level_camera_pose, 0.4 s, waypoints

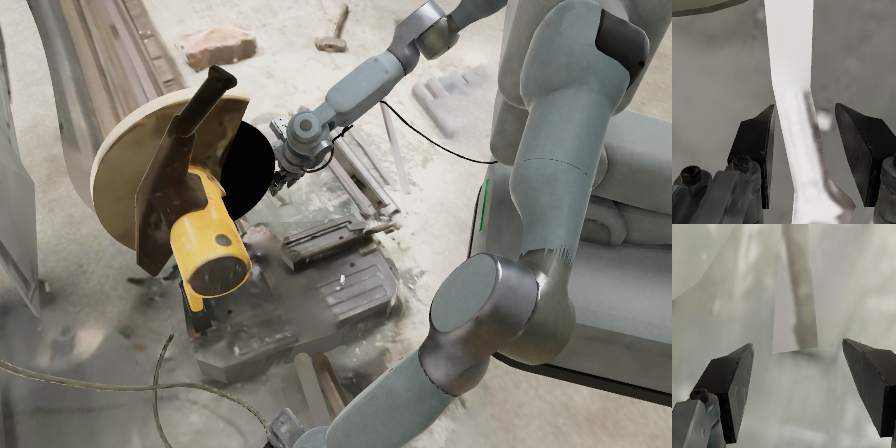R -147 1036 1000, -28 91 29, 75 2 66, 50. L -78 1054 305, -20 95 25, 72 -3 69, 33. Camera 1096, 0 76 65, 100 0 0
R463759500472591529575502566050 L481764326480595525572497569033

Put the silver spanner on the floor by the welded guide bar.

R459770504472592529573501568051 L482770330478594525573499568047
